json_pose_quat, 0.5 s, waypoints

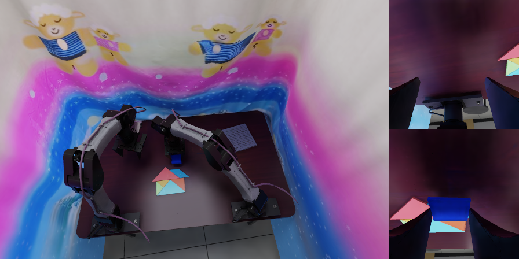R 275 28 51, -1 -1 -100, -1 -100 1, 47. L 283 237 114, -2 1 -100, -25 -97 0, 84. Camera -162 -41 1000, 53 -3 -85, -10 -100 -2
{"right": {"position": [0.275, 0.028, 0.051], "rotation": [0.004, 1.000, -0.004, -0.005], "gripper": 0.047}, "left": {"position": [0.283, 0.237, 0.114], "rotation": [0.003, -0.992, 0.125, 0.012], "gripper": 0.084}}

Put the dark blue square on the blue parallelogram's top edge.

{"right": {"position": [0.272, 0.044, 0.034], "rotation": [-0.003, 1.000, 0.002, 0.000], "gripper": 0.043}, "left": {"position": [0.283, 0.236, 0.114], "rotation": [0.002, -0.992, 0.125, 0.011], "gripper": 0.085}}
